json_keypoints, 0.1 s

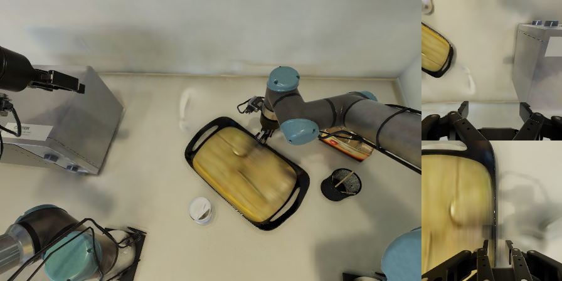R 479 -81 69, 0 -1 -100, 83 -56 0, 32. L 373 450 418, 45 -1 -89, 1 100 -1, 87. Camera 87 1 781, 44 16 -88, 16 -98 -10
{"right": {"points": [480.0, -79.8, 189.0, 457.8, -66.1, 69.0, 501.1, -95.4, 69.0]}, "left": {"points": [318.5, 451.4, 524.6, 373.5, 503.3, 417.2, 372.5, 396.4, 418.1]}}

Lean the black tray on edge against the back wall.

{"right": {"points": [479.6, -79.2, 185.1, 457.4, -65.4, 65.1, 500.6, -94.5, 65.1]}, "left": {"points": [318.5, 451.4, 524.6, 373.5, 503.7, 417.2, 372.5, 396.1, 418.2]}}
